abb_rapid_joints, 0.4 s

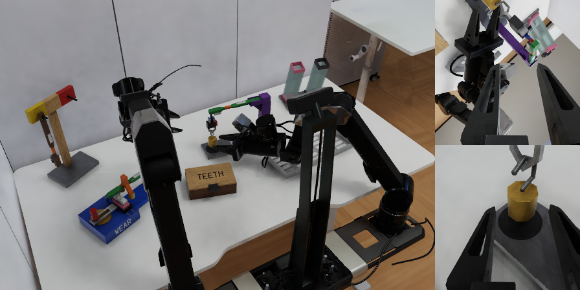R joints 39 130 -49 -70 -1 -2, 421 7 46, 78 59 -21, 61 -79 2, 49. L joints -8 112 -104 45 -44 -81, 401 151 187, 30 -75 -59, 73 -23 65, 35. Camera -504 504 922, 68 -36 -65, -48 -88 -1
T_ROB_R: MoveAbsJ [39.1,130.3,-49.2,-70.4,-1.4,-1.6], vmax, fine, tool0;
T_ROB_R: g_MoveTo 48.5;
T_ROB_L: MoveAbsJ [-8.2,111.6,-103.5,44.7,-44.2,-81.3], vmax, fine, tool0;
T_ROB_L: g_MoveTo 35.3;

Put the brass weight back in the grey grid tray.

T_ROB_R: MoveAbsJ [38.6,132.4,-53.6,-68.2,-0.6,-1.3], vmax, fine, tool0;
T_ROB_R: g_MoveTo 49.1;
T_ROB_L: g_MoveTo 36.5;
